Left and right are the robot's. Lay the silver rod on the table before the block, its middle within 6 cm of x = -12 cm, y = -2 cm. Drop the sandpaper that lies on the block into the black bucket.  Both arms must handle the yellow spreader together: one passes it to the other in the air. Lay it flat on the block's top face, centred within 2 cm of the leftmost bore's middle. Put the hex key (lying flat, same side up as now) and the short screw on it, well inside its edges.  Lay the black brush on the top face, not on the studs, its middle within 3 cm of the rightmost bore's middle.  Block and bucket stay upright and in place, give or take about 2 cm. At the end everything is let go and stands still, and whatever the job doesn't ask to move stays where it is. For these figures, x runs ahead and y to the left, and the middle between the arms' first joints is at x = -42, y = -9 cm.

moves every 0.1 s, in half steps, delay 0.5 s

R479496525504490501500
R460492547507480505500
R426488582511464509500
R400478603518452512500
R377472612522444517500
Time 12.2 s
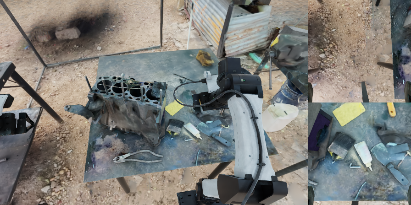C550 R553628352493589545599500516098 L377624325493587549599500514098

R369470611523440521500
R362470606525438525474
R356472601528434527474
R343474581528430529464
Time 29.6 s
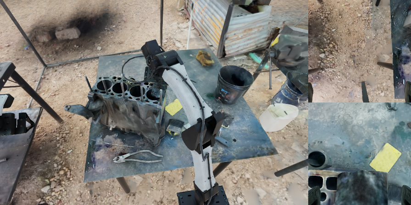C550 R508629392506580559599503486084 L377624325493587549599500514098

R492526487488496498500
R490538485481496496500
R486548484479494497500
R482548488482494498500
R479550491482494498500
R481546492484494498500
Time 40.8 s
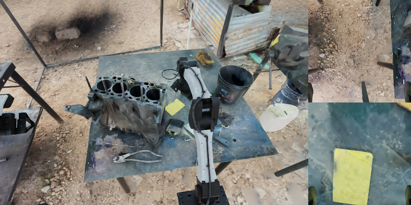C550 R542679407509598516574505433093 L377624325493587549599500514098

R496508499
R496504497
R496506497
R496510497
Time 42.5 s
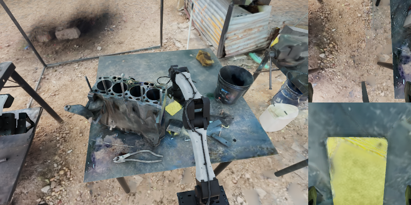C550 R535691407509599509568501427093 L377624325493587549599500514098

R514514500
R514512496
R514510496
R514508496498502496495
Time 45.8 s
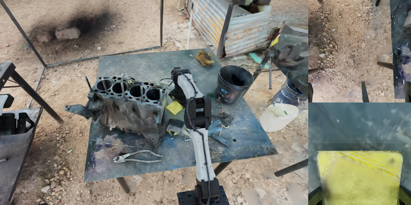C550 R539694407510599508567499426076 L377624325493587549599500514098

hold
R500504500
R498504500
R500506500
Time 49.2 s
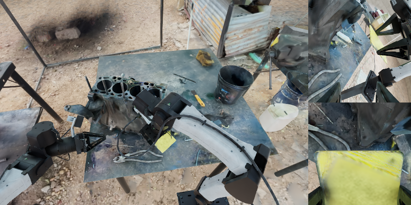C550 R499644331489596527570488571076 L453643324592522533537420452039

R474504483492482503500 L540496497466520490500
R484506486492490503500 L531490492479514495500
R486506488494494503500 L519486494489510495500
R486506488494494501500 L508482497498506496500
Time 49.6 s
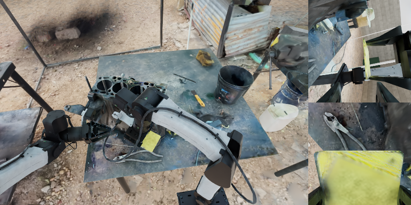C550 R484645328484598515545494589076 L457645331598514515516403482039

R489506489494496501500 L506486497500506498500
R489506491494496501500 L506486499
R493504495 L506486499502506498500
R496502497 L506490497
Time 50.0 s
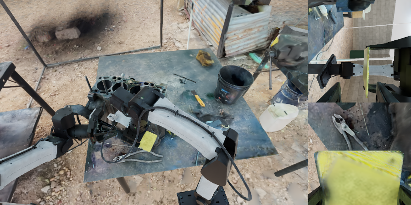C550 R481645327482598512538495592076 L461646331599511506511401498039

L504496498
hold
hold
hold
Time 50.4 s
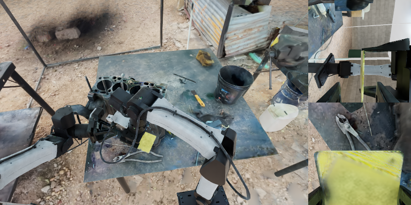C550 R480645326482598510537497593076 L462645331599510505510401499039

hold
hold
L518500500504498499500
L536498499
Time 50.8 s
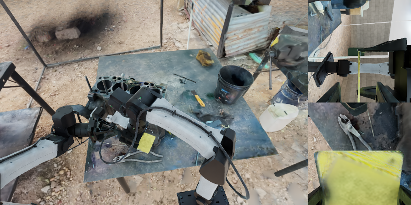C550 R479645325481598509536498593076 L462644331599509503510400499039

L542506499
L539510507496492501500
L530510512496490501500
L526512513494490503500
L514512512494490503500
L506506513498490502500
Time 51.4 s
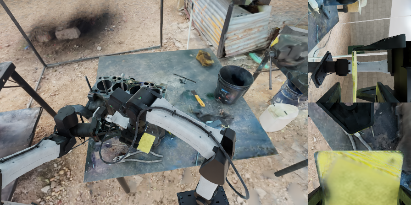C550 R479645325481598509536498593076 L466643329600508500508400495039

L500504514498490502500
L498504512500492502500
L499502510500492502462
L499502510500492502462
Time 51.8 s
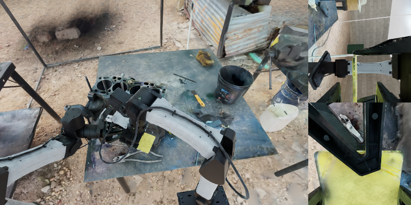C550 R479645325481598509536498593076 L472644329600508499508400496039

L499502508500494502487
L499500508
L499500506
L499500506
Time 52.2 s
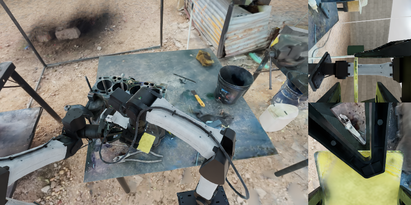C550 R479645325481598509536498593076 L472644329600508501508400497026

L499500506
L499500506
L499498506
L499498506
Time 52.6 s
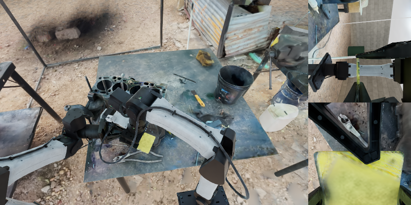C550 R480645326482598509536498593076 L472645329600509502509400497002

L499498504
L499498504
L499498504
L499498504
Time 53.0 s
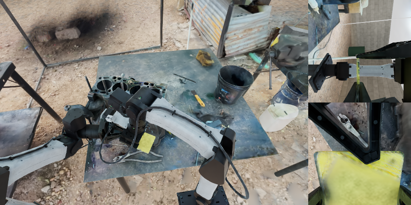C550 R480645326482598509536498593076 L472645329600509502509400496002

L499498504
L499498504
L499498504
L499498504
hold
R500498500500502500523
R502498502500502502523
R510472497505502509512 L499498494
R517444494510502517500 L500496484504510498499
R534424502519510524500 L502498484504510498499
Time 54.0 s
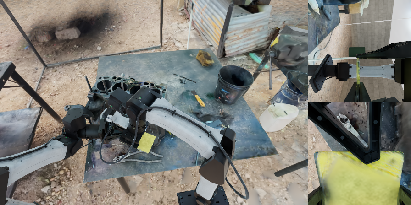C550 R480645326482598509536498593076 L473645330600509502509401496002

R548412512524518529500 L502498482504512498499
R579424538530538528500 L502498484504512498499
R611444562531556524500 L500500484504510498499
R635472578535572518500 L490484497508506497499
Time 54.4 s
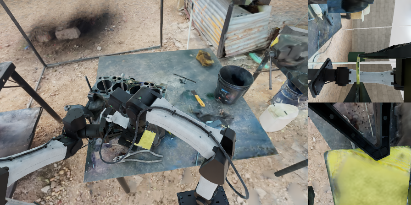C550 R480645326481598510536498593098 L473645332599510508510401500002

R646488582536582514500 L479470509510500497499
R643518575531584508495 L462442533518492496499
R634540568527584507495 L450416549525486493499
R618584558519584506492 L438394564533482492499
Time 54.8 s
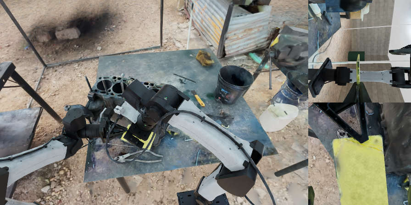C550 R486631327464590523545495589098 L473645331599509507509400498002

R608614553513586508492 L428392572531480494499
R590652543504588514492 L421392579528478496499
R577672535501588520492 L417394579526476497499
R557668521499582522492 L416406585520476497499
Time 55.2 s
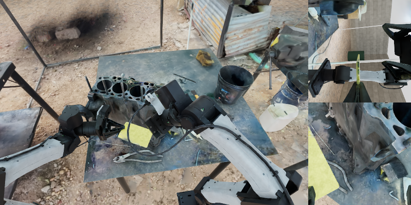C550 R506629339468579552576489564095 L469640334599507508508400494002

R544652513501578522492 L415424593510476497499
R533624508502568516492 L413450610496476497499
R528612498501558508492 L413468622485474494499
R528582500504546501492 L414482634481474490499
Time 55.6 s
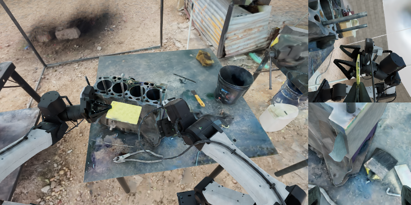C550 R517650347484573566595494531083 L457622347598501521506403478002

R529560504506538499492 L415488640478472489499
R533544508505528495492 L419506643474472487499
R535540510503522492492 L423518643474470485499
R533526506503516490492 L438534627474478487499
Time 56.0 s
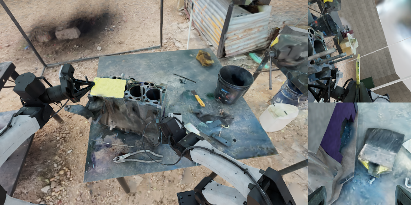C550 R520675349497573568600506499071 L443606362594496534508405469002

R531514504503512490492 L448548613472484487499
R529504504505510491493 L466564585470500490499
R527502505505510491500 L482574561469512492499
R529502502503510492500 L496582533469522496499
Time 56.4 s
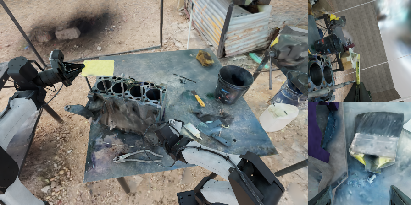C550 R521686349504574568598509485059 L430601382589495545507403476002

R529502504503510492500 L505584509473532497499
R525502503503508492500 L504576499482526498499
R516502502503506494500 L500572500484516498499
R508500501 L496554502488508498499
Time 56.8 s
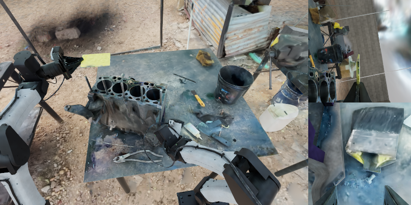C550 R521688349505574567598508483048 L424606397587497549504401487002

R504500499 L493548507490502497499
L491550511486500498499
L492550513484498498499
L490548513484498498499
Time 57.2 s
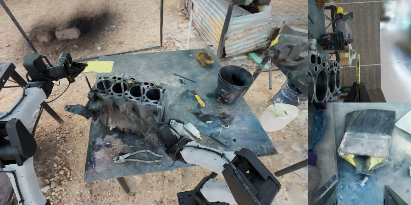C550 R524688349509573568598506481048 L425616398593500538502400496002

L490546513488498498499
L492544513488498498499
L493534511490498497499
L497516506494500499499
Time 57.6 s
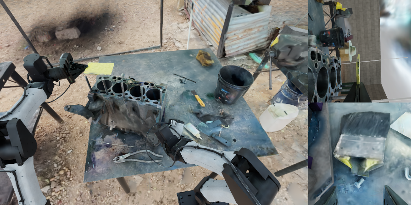C550 R525688350511572568598504479048 L426616397594500535502400495002

hold
L500494500
L500494500
L500494500
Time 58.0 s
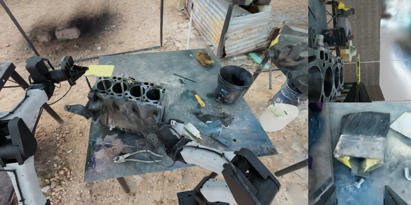C550 R525688350511572568598504479048 L425621398593501535501400500002

L500494500
L500494500
L500494500
L500492500
L500494500
L500494500
L500496500
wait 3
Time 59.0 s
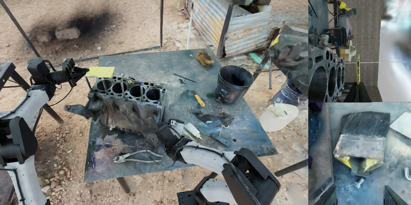C550 R525688350511572568598504479048 L424623399593501536501400502002

hold
R498512514502498504500
R495524527505496505500
R499536524
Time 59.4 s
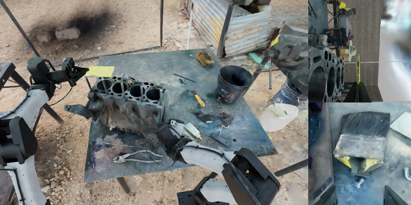C550 R525688350511572568598504479048 L424622399594501535501400502002

R506546513493492495500
R507540505491490493500
R506536503491490493500
R505520509495492495500
R504510518498492496500
R506502530500494498500
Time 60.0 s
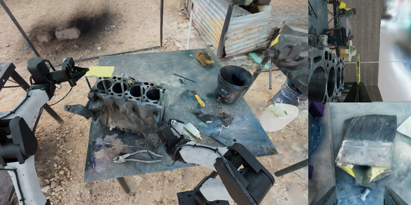C550 R525692353509570571597509478048 L424622399594501535501400502002

R507500537500494498500
R508496547500494498500
R507492558500492498500
R508492562500492498500
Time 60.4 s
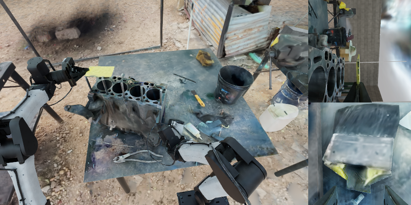C550 R526697354509572569598506480048 L424622399594501535501400502002

R506492562500490500500
R506492564502490500500
R506492564502490500500
R508492563500490500500
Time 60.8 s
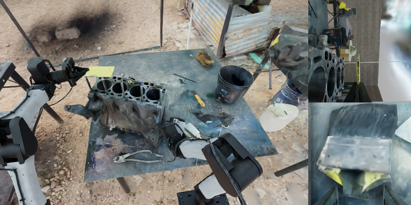C550 R529698359511573568598506479048 L424622399594501535501400502002

R510492563500492500500
R512492561500492500500
R514494561502492500500
R513494557502490500500
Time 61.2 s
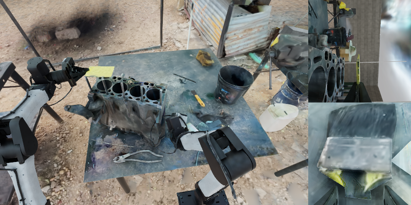C550 R533698367511573568598505479047 L424622399594501535501400502002

R513494553502490500500
R508494543502492500500
R503492540502492500500
R498494531502492500500
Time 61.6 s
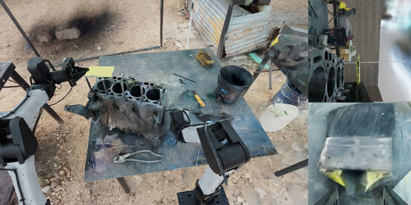C550 R536698376511573567598505479047 L424622399594501535501400502002

R497494525502492500500
R492472517504492499500
R488452516506490497500
R491442527505490495537
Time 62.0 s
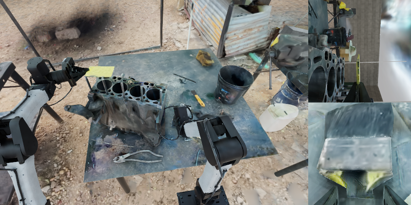C550 R540698381511573567598504479047 L424622399594501535501400502002

R497434543507490493537
R497432559511490493528
R502440560511490495511
R500456546510492497506
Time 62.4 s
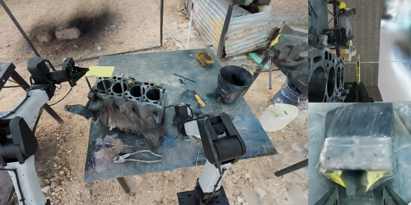C550 R541698382511574567598503480047 L424622399594501535501400502002

R498472531508494497500
R496484519504494498500
R496486519504494499500
R496486519504494499500
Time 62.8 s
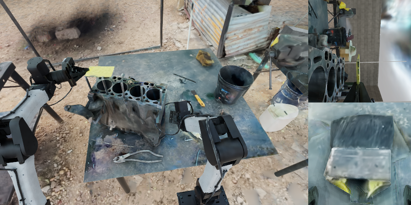C550 R541693385512574566599500483092 L424622399594501535501400502002

R496486517
R496488515
R497492510
R499496506
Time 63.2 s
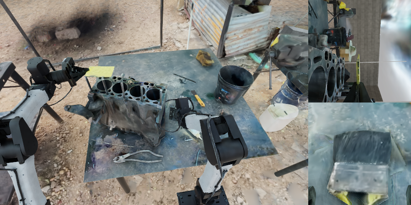C550 R541690388512573568599499484095 L424622399594501535501400502002

R499498504
hold
hold
hold
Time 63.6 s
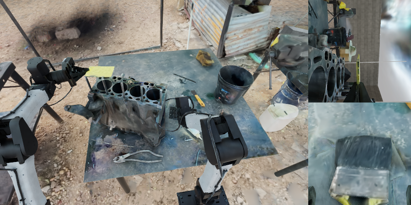C550 R541689389511572569599498485095 L424622399594501535501400502002

hold
R501516504498504500500 L503518496504500499505
R501532506496508501500 L507536491506500501500
R501544504492510501500 L511570489
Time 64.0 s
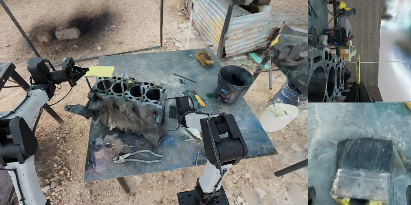C550 R541689390511572569599499486095 L424622399594501535501400502002

R500544502492512503500 L513588488490500499500
R501530506496512502500 L513576488492500499500
R501522506498512502500 L511570491492500499500
R502512504500510500500 L507560493490500499500
R504504501500508500500 L508558497488500500500
R504500499502506500500 L508548497490500499500
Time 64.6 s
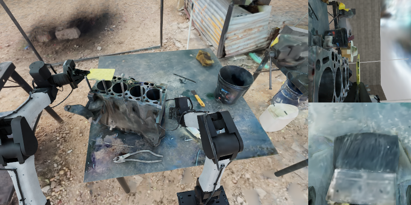C550 R541694391511574566599498485095 L424627399594500535501400497002

R502498500502506500500 L508540497492500499500
R504500498500506498495 L508532497494500499500
R503502496500506498495 L508530497492500499500
R504500498500504498490 L508530497490500499500
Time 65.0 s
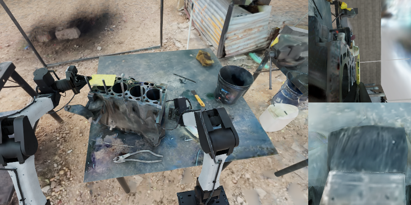C550 R541698392512576564598499482095 L425634397594500535501400497002

R501502496500502498490 L508532497490500499500
R498502496500502500490 L506524497492500499500
R498502496498500500490 L504514499
R498502496498500500490 L504506499
